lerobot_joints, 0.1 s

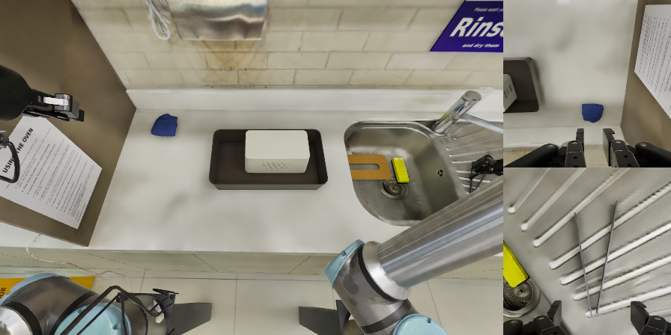R joints 32 -59 99 -129 -90 157, 440 -763 196, 0 0 -100, -58 -82 0, 77. L joints 71 -127 113 -103 -82 -16, 373 358 589, 47 -1 -88, 1 100 0, 24. Camera 77 -1 932, 48 3 -88, 3 -100 -1
{"right_j1.pos": 31.5, "right_j2.pos": -59.4, "right_j3.pos": 98.6, "right_j4.pos": -129.4, "right_j5.pos": -89.8, "right_j6.pos": 156.9, "right_grip.pos": 88, "left_j1.pos": 71.2, "left_j2.pos": -126.5, "left_j3.pos": 112.9, "left_j4.pos": -103.2, "left_j5.pos": -81.8, "left_j6.pos": -15.9, "left_grip.pos": 27}

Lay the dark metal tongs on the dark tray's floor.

{"right_j1.pos": 31.6, "right_j2.pos": -58.3, "right_j3.pos": 98.9, "right_j4.pos": -130.7, "right_j5.pos": -89.8, "right_j6.pos": 157.2, "right_grip.pos": 89, "left_j1.pos": 71.2, "left_j2.pos": -126.5, "left_j3.pos": 112.9, "left_j4.pos": -103.2, "left_j5.pos": -81.8, "left_j6.pos": -15.9, "left_grip.pos": 28}
